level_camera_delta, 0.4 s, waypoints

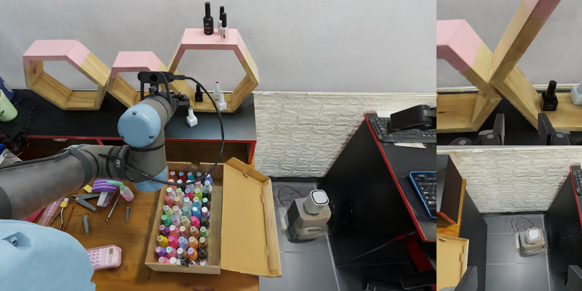R 367 348 290, 1 88 47, 100 1 -4, 88. L -152 497 558, 3 50 87, 100 0 -4, 37. Camera 797, -1 81 59, 100 1 0

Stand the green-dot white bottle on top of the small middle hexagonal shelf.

L549563464500499500499
